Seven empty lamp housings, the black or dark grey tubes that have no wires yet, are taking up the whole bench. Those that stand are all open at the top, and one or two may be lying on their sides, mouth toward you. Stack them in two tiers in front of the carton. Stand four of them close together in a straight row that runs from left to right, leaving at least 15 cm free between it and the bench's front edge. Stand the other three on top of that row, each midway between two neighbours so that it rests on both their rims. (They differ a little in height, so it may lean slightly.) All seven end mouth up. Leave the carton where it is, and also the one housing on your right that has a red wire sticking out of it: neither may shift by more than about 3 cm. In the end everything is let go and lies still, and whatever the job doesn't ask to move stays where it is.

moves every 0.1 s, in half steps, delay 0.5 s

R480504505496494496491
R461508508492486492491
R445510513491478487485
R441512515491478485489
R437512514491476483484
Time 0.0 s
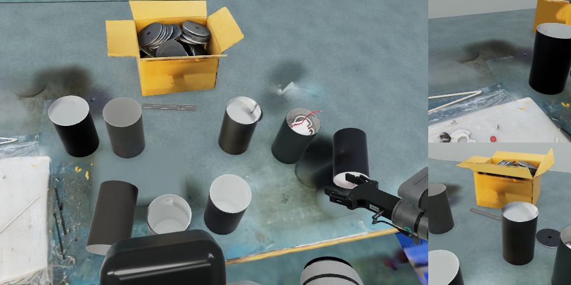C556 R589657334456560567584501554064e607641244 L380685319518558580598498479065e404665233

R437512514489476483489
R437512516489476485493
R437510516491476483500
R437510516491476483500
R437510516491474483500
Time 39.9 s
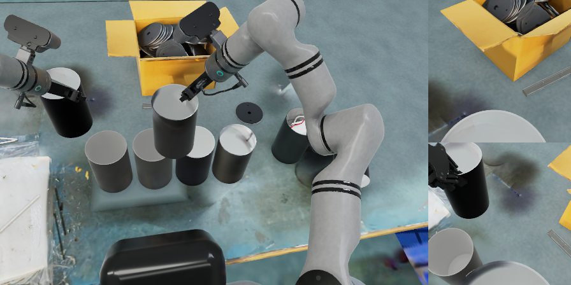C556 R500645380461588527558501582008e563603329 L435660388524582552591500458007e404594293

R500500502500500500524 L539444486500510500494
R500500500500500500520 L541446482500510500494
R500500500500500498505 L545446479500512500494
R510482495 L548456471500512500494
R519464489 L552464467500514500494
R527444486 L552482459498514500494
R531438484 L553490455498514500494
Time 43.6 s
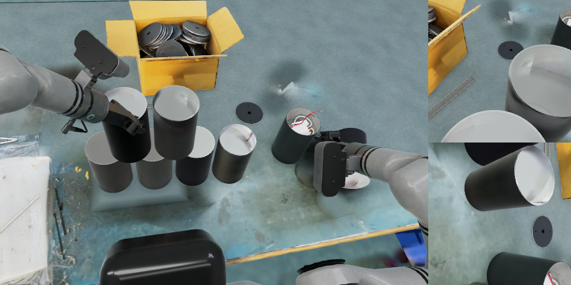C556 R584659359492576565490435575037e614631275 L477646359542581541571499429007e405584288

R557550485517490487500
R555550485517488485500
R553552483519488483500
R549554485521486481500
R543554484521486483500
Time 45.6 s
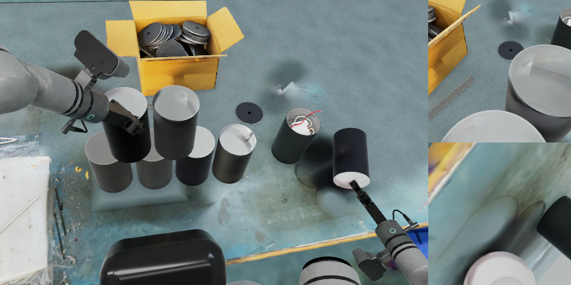C556 R621692351490539591428433521037e586664245 L477646359542581541571499429007e405584288

hold
hold
hold
hold
R497506518
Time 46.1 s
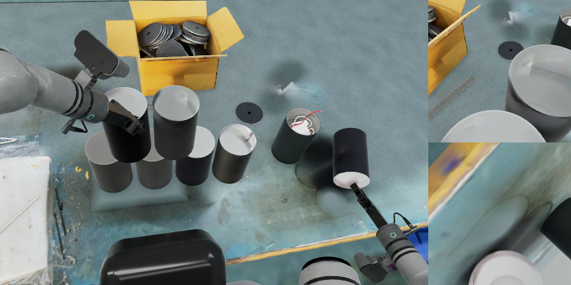C556 R623694350489536592426435517037e587665247 L477646359542581541571499429007e405584288

R494514536
R491520552
R491522556
R491522560
R491524560
R491520552500500500495
R491516544500500500495
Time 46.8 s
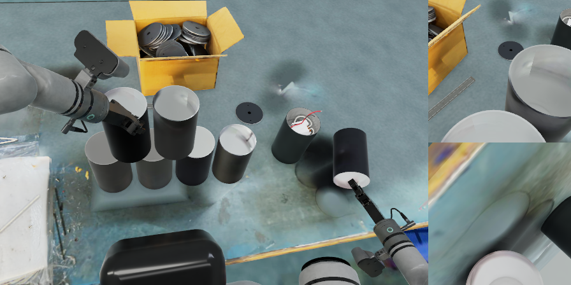C556 R622696355489536593426435516037e587666250 L477646359542581541571499429007e405584288

R496512532500500500484
R497510524500498500486
R497506510500500498471
R498500504500500500478
R498502500500500500489
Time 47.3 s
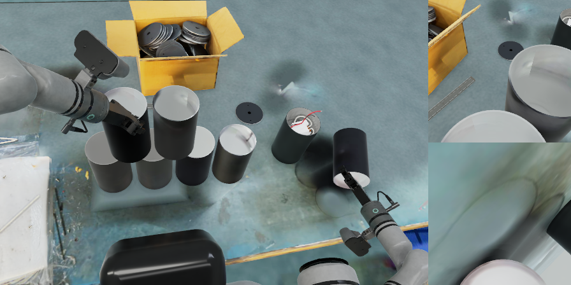C556 R620701368489536593426435516035e588668259 L477646359542581541571499429007e405584288

R500502498500500500493
R500500500500500500493 L498502500500500500525
R500500500500500500493 L498502500500500500525
R500486500 L500498500500500500520
R500472500 L504492502
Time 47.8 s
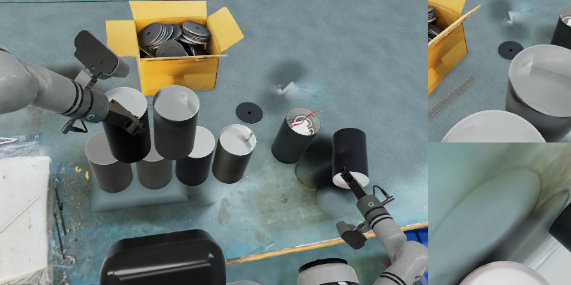C556 R620702372489536593425435516008e589668263 L477646359542581541571499429007e405584288

R502450500 L494476494
R504436500 L483458485
R504430500 L475444477500500498512
R504430498 L471438474500500498512
R504428500 L469436474502500500519
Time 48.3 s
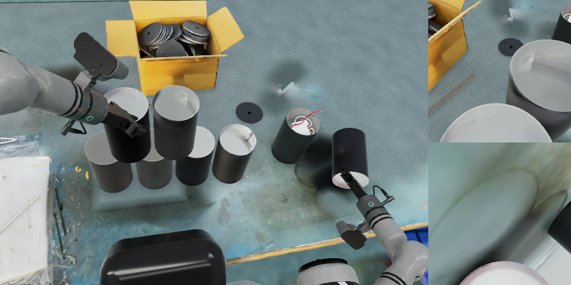C556 R619701372488536593426435516008e589667262 L476647358541582540571499429030e405583288

R506430500 L470436472502500500513
R506440500 L475446477500500500519
R506452500 L479456483500498498513
R504472500 L491476489500500498508
R504486500 L498490496
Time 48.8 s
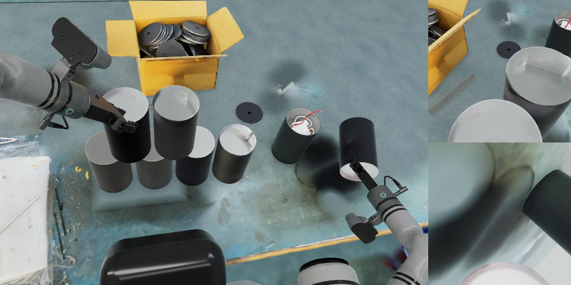C556 R619686372488536593426434516008e592664259 L471636353542582540570498429042e402580282

R506494500
R504492500
R504492500
R504494502
R504496502
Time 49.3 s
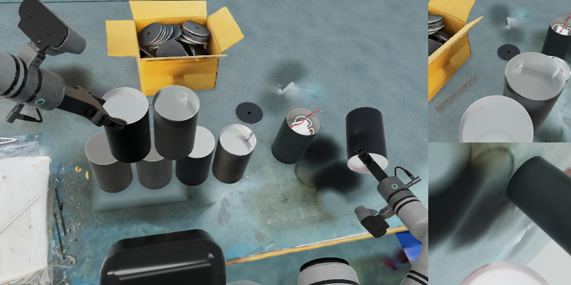C556 R619676372488536592426435516008e596661257 L466626349542581540570499429063e401577277

hold
hold
hold
hold
R482486493493506510493
R467474486485512517493
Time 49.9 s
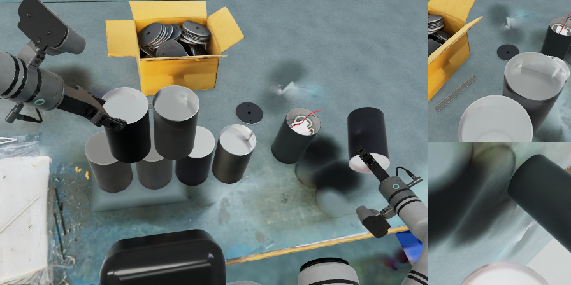C556 R620676372489536593425436516008e597660257 L466626348542581540570498429063e400577277

R457468479479516517493
R457470475477518517493
R455468475477516517493
R457470475477518519493
R459466478477518517493
R459464478477518517493
R455462479479518517493
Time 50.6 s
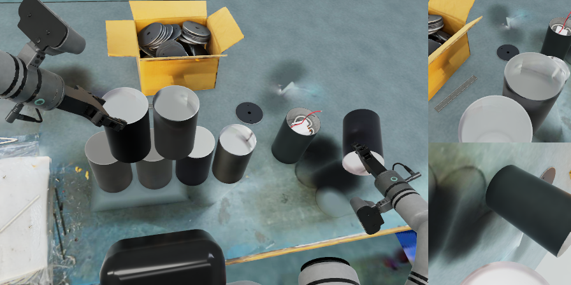C556 R612669370492544589438427530008e599657254 L466626348542581540570498429063e400577277

R453462479479516517493
R451464479479516517493
R451464477479516517493
R449464477481516517493
R451464479481516517493
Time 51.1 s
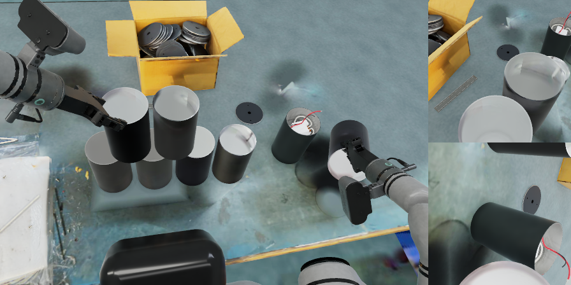C556 R600661364495560580463425554008e609645258 L466626348542581540570498429063e400577277

R449466481481516517493
R449466483481516517493
R447468487481516517493
R444470493483516517493
R444470499483516517493
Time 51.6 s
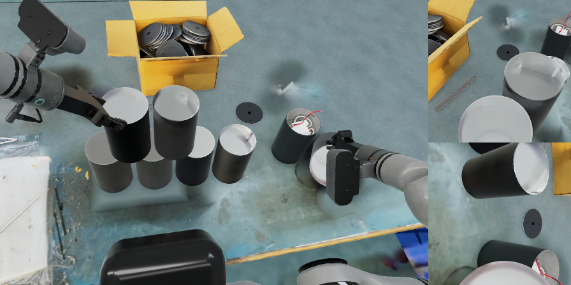C556 R586652357493573568487432572008e616626271 L466626348542581540570498429063e400577277

R442470505483516517493
R441470515483516517493
R441472523485516517493e467420524
R442476531485516517493e464432526
R444476537487516517493
